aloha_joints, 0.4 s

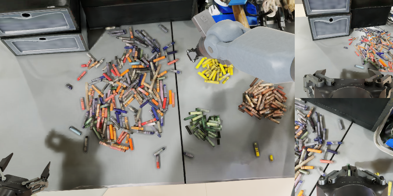R joints 45 67 -117 78 129 -25 5, 608 -157 31, 29 15 -95, 47 -88 0, 6. L joints 110 -79 -73 -136 -15 35 46, 299 317 133, 77 -25 -58, -30 -96 2, 103. Camera 125 20 1190, 29 -2 -96, -7 -100 0
[1.914, -1.386, -1.276, -2.377, -0.259, 0.606, 0.795, 1.00, 0.784, 1.171, -2.051, 1.360, 2.244, -0.442, 0.095, 0.06]

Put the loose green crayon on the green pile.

[1.914, -1.386, -1.276, -2.377, -0.259, 0.606, 0.795, 1.00, 0.835, 1.154, -2.049, 1.405, 2.255, -0.461, 0.106, 0.00]
